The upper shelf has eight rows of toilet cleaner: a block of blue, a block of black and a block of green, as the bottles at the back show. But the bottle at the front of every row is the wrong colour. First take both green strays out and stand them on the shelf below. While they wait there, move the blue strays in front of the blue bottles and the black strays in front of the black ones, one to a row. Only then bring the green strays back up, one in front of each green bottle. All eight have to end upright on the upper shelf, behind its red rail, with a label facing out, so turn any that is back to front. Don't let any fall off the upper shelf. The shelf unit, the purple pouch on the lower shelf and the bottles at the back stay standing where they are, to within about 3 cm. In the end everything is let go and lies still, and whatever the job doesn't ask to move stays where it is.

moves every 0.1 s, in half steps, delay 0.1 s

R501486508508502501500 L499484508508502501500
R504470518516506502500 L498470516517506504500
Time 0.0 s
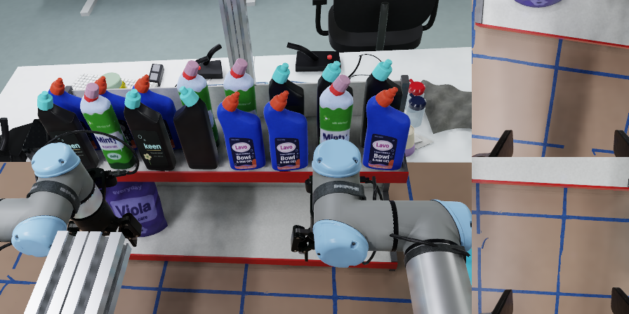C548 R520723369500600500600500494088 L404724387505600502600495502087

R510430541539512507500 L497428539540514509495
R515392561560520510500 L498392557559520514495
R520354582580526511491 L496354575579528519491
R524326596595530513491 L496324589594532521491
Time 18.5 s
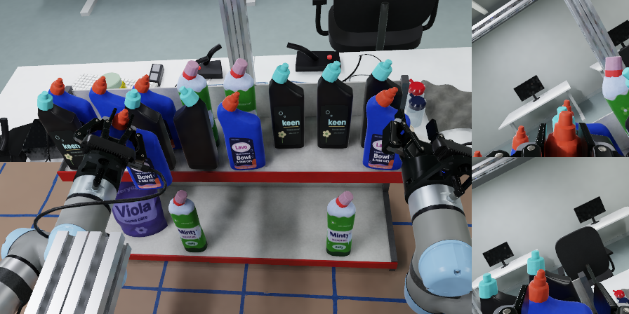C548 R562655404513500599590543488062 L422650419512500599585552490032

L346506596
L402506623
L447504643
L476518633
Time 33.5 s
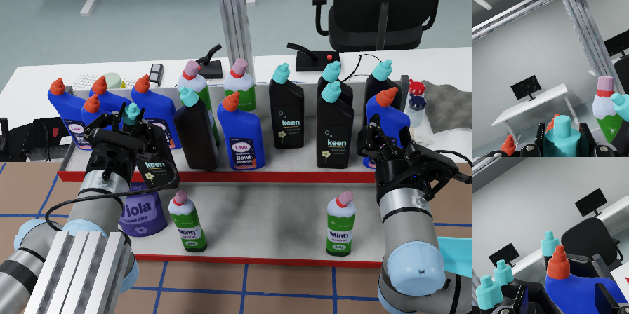C548 R552660407512501599585552489064 L435646417511500599589544490033

R499494496 L738506469
R499494496 L740506468
R499494496 L740506468
R500496498 L737506477
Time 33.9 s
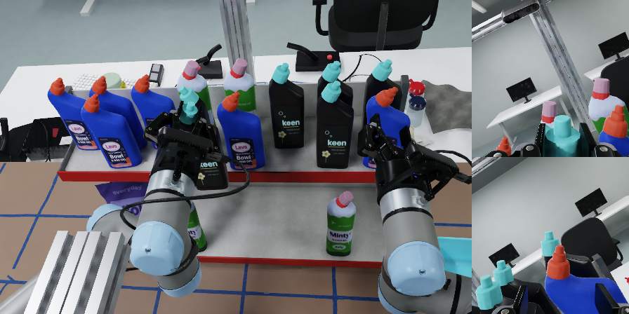C548 R552660407512500599585552489064 L464646414511500599589544490033

R500496498 L734506485
L700506529
L665506568
L618506605
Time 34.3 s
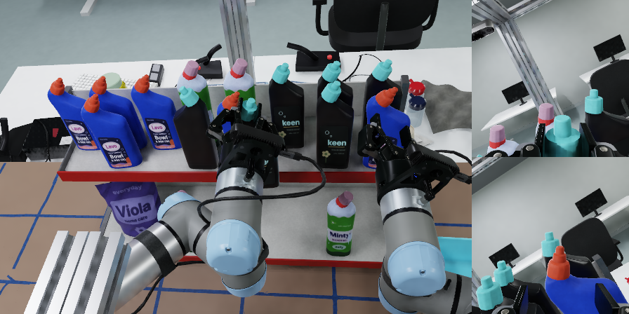C548 R552660407512500599585552489064 L491645413511500599589543490033

L579506628
L547522621
L525536608
L513550575
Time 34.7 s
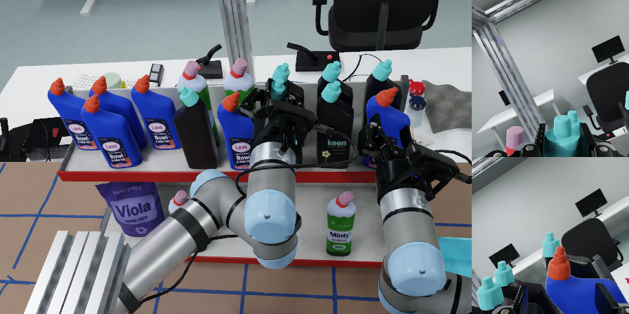C548 R552660406512500599585552489064 L503646426511500599589543490033

L507558548
L504554528
L500546514
L501538508498500500521
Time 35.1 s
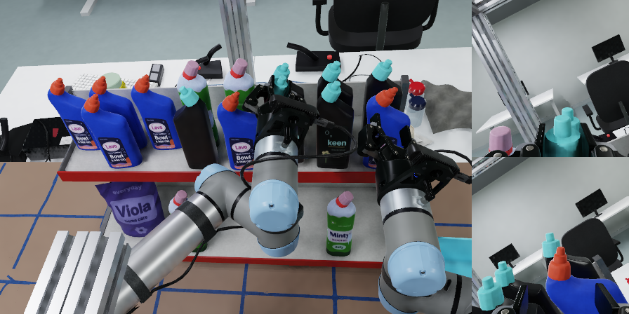C548 R552660406512500599585552489064 L504651432511500599590543490033

L499528506498500502521
L499518504500500500521
L499514504500500500521
L499510504500500500520
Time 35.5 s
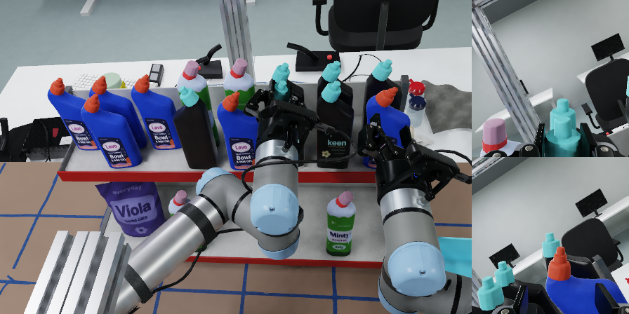C548 R552660406512500599585552489064 L504654433512500599590543490043

L501510504
L501510504
L501510504
L501510504
L501510504
L501510504
L501508504
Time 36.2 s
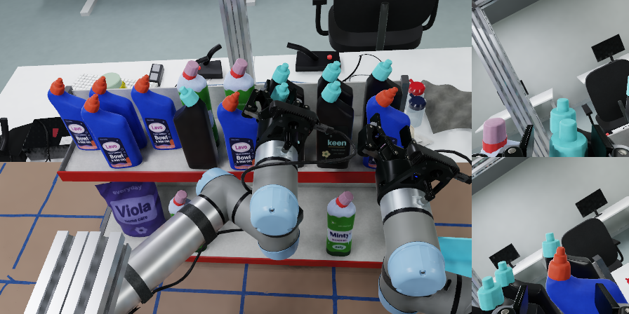C548 R552660406512500599585552489064 L504654433512500599590543490054

L501506504
hold
hold
hold
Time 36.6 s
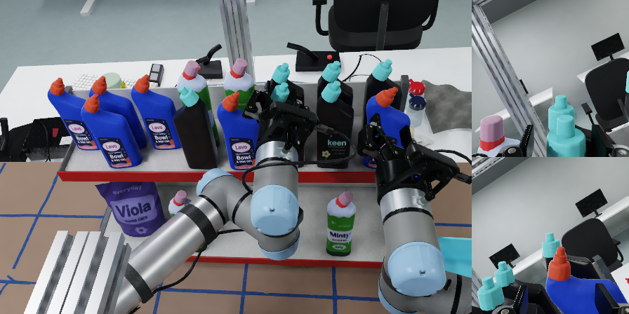C548 R552660406512500599585552489064 L504656433512500599589544490054

hold
hold
L500496498
L500496498
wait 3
R502500516 L497496482
R504500530 L495496464
R509500561 L484498415
R513500589 L474500370
R515500605500500500493 L424512375501500508505
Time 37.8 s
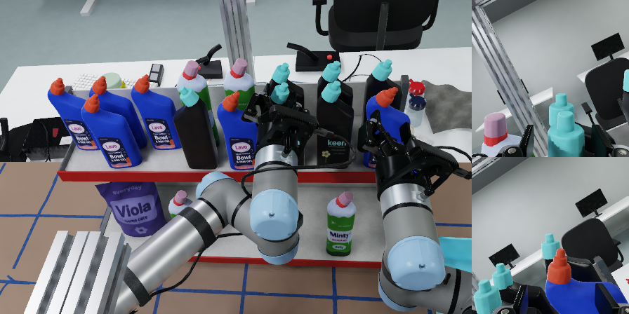C548 R552660410512500599585552489064 L503655429511500599589544490054

R516500611500500500493 L376522390502500512505
R512500597500500500491 L351528428502500516508
R509500580 L341530460502500516508
R506500554500500500460 L366526480502500514505
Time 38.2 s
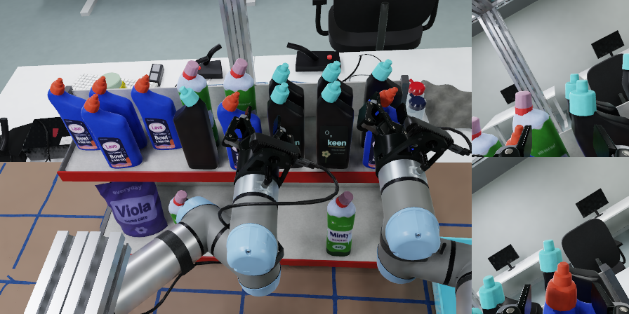C548 R554660422512500599585552489057 L491657416511500599588547490059

R503500534500500500460 L394520491502500512500
R501500518500500500460 L431514496501500508500
R499500508500500500460 L459508498
R499500504500500500461 L478506499
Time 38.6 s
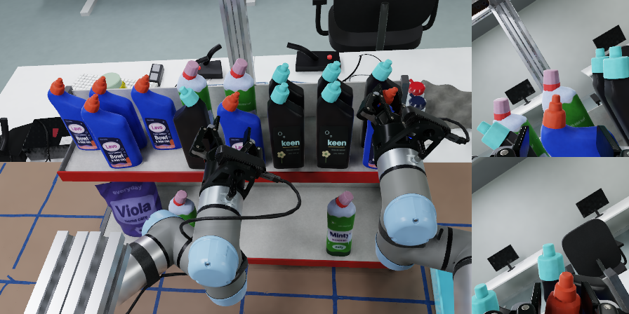C548 R555660427512500599585552489036 L478660415511500599585552490063

R500500502500500500469 L490502499
R500480500500500500469 L494502499
R500458500500500500469
R500444498
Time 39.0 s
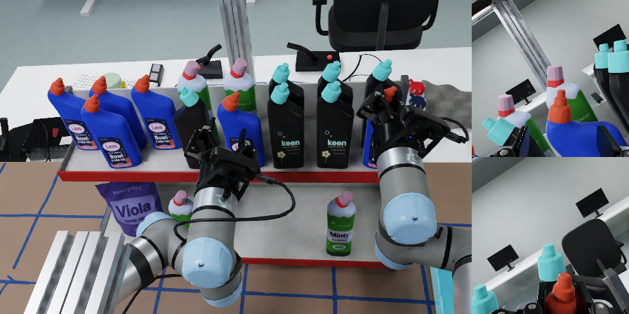C548 R555659428512500599585552489032 L476660415511500599585552490063

R499432496
R497444496
R499458496
R499474496
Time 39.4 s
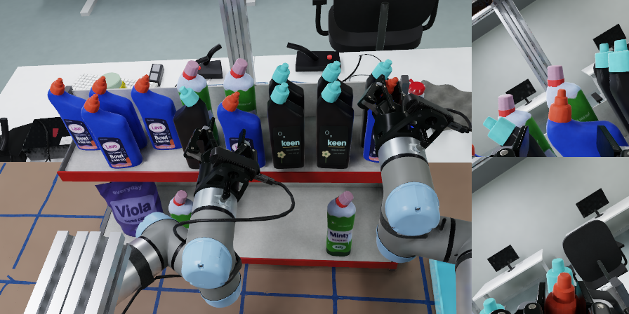C548 R555653428512501599585552489032 L476660415511500599585552490063

R499482496
R499488496
R499490496
R499492496
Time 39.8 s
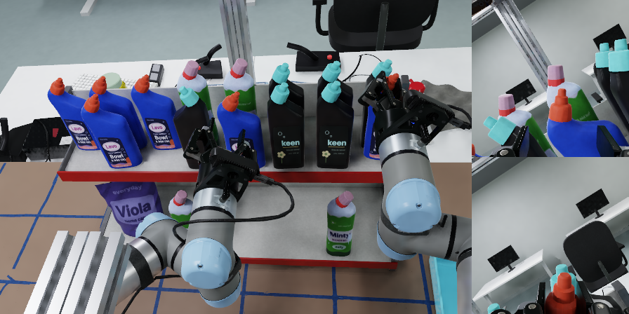C548 R555652428512501599585552489032 L476660415511500599585552490063

R499492496
R499492496
R500494498
hold
hold
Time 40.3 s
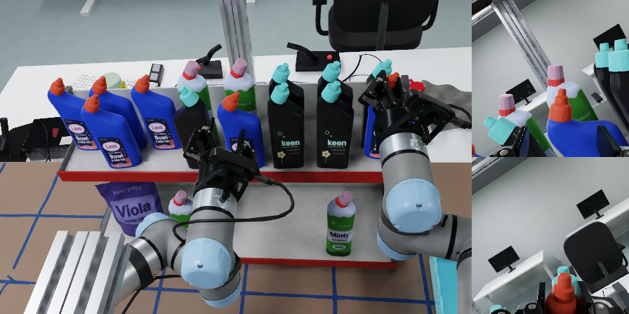C548 R555651428512500599585552489032 L476660415511500599585552490063

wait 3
L502500516
L504500530
L509500563
L511502591
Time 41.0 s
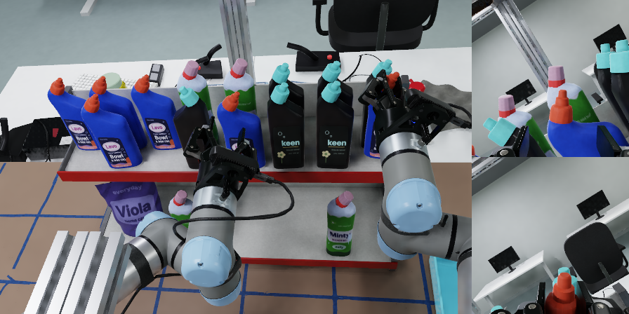C548 R555650428512500599585552489032 L476660416511500599585552490063

L513502607500500500493
L514502613500500500493
L512502597500500500491
L509502580
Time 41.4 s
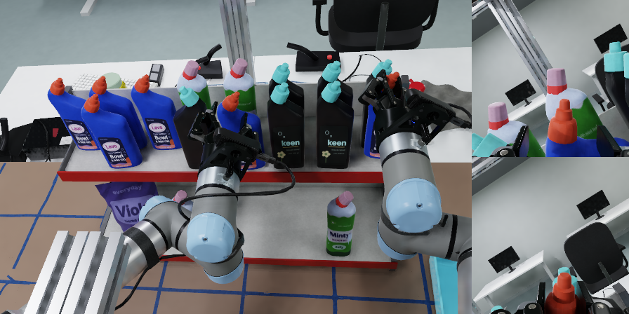C548 R555650428512500599585552489032 L477660427511500599585552490061

L506502554498500500460
L503502534498500500460
L503504520498500500460
L501504510500500500460
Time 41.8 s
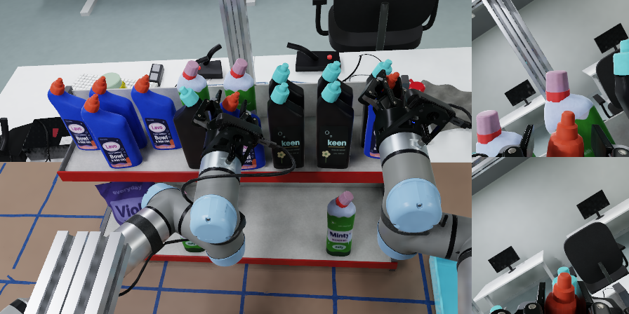C548 R555651428512500599585552489032 L478660435511500599585552490048

L501504506500500500460
L501502504500500500469
L500482502500500500469
L500460502500500500469
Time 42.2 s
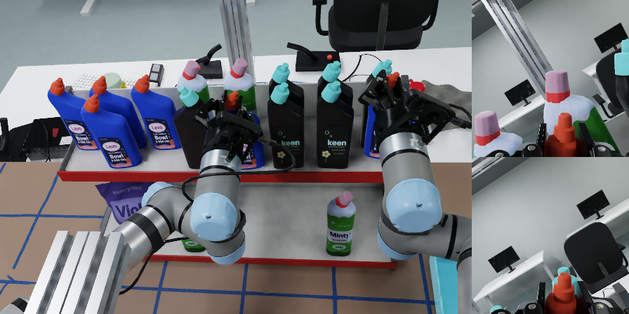C548 R555651428512500599585552489032 L478660436511500599585552490031

L500446502
L500434500
L498444498
L498460498
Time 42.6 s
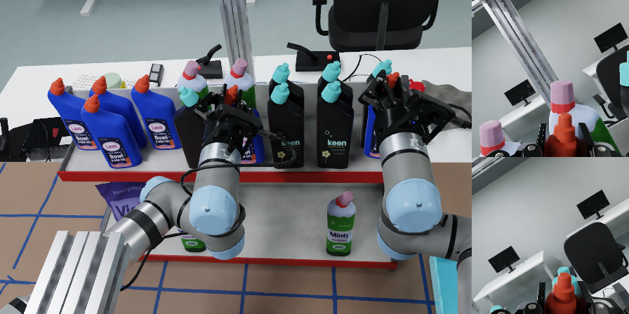C548 R555651428512500599585552489032 L478655436511501599585552490031

L498474498
L498484498
L498490498
L498492498
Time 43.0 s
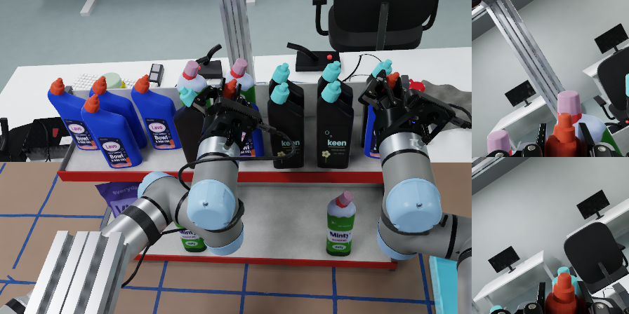C548 R555651428512500599585552489032 L478652436511501599585552490031

L498494498
L500494498
L500494498
L500494498
L500494498
L500494498
L500496498
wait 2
R497500482
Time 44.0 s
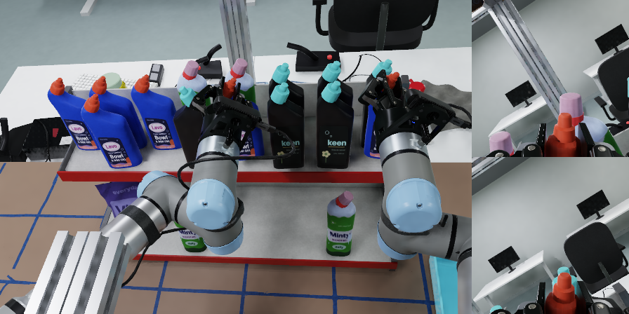C548 R555651428512500599585552489032 L478651436511500599585552490031

R495500466
R489498419
R483496377
R438496363 L498500484
R398496363 L495498466
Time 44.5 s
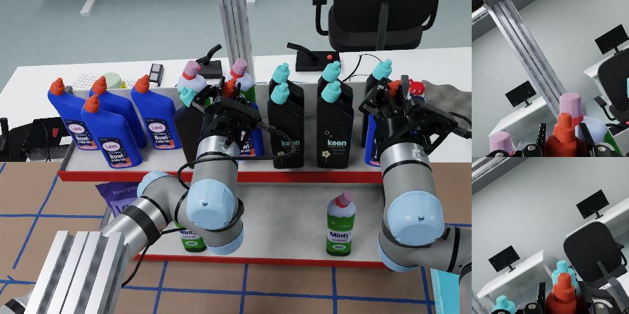C548 R554651420513500599585552489032 L478651436511500599585552490031

R347498404 L487500419
R310498444 L481500377
R289500479 L435500368
R276500501 L391500370
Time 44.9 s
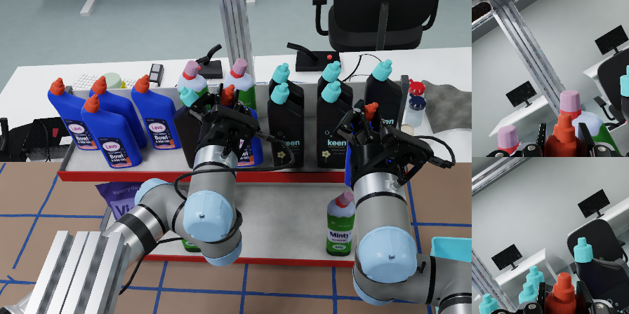C548 R538650407513500599585552489032 L477650428511500599585552490031

R270500514 L340502411
R264500519 L305504451
R263500521 L282506486
R261500523 L271506506
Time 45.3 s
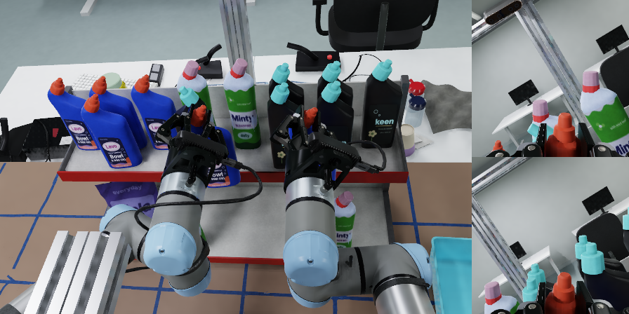C548 R511650409512500599585552489032 L461650416512500599585552490031

R261500523 L266506517
R261502525 L263506521
R261502525 L261506523
R259502524 L261506523
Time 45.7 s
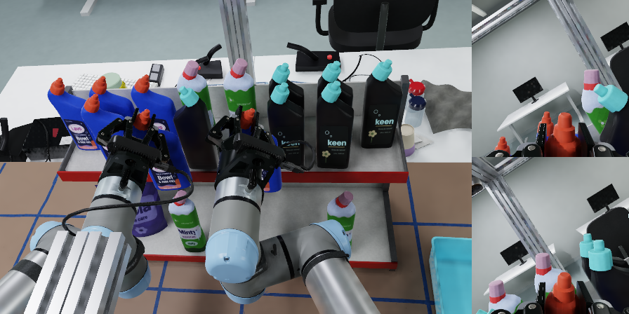C548 R482650412512500599585552489032 L433650417512500599585552490031

R259504524 L261506523
R259504524 L261506523
R264504529 L264506529
R267504535 L267506535
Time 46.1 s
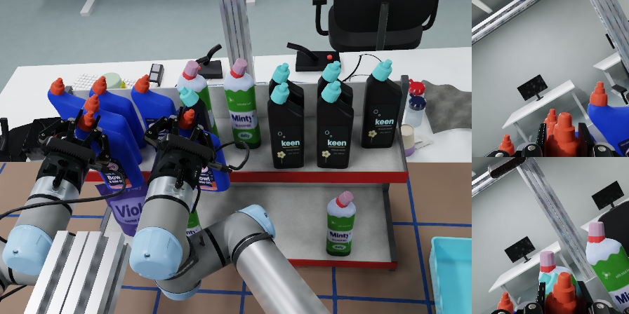C548 R454650415512500599585552489032 L404650421512500599585552490031

R307504567 L305508566
R346504598 L342506597
R404506624 L398506623
R449506640 L441504644
